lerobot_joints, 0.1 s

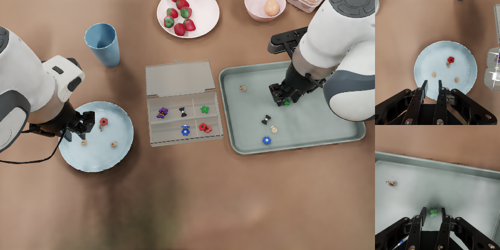R joints 18 26 14 -131 -16 157 35, 432 -225 18, -1 0 -100, 16 -99 -1, 39. L joints -15 6 -15 -149 6 155 -35, 379 307 79, 0 0 -100, 1 -100 0, 28. Camera 110 74 750, 36 -4 -93, -13 -99 -1
{"right_j1.pos": 18.1, "right_j2.pos": 26.3, "right_j3.pos": 14.4, "right_j4.pos": -130.9, "right_j5.pos": -15.5, "right_j6.pos": 156.6, "right_j7.pos": 35.3, "right_grip.pos": 44, "left_j1.pos": -14.5, "left_j2.pos": 6.3, "left_j3.pos": -15.4, "left_j4.pos": -149.0, "left_j5.pos": 5.5, "left_j6.pos": 154.7, "left_j7.pos": -35.3, "left_grip.pos": 32}

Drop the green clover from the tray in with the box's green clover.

{"right_j1.pos": 18.1, "right_j2.pos": 25.8, "right_j3.pos": 14.5, "right_j4.pos": -131.2, "right_j5.pos": -15.5, "right_j6.pos": 156.3, "right_j7.pos": 35.2, "right_grip.pos": 44, "left_j1.pos": -14.6, "left_j2.pos": 6.3, "left_j3.pos": -15.1, "left_j4.pos": -149.0, "left_j5.pos": 5.7, "left_j6.pos": 154.5, "left_j7.pos": -35.5, "left_grip.pos": 32}
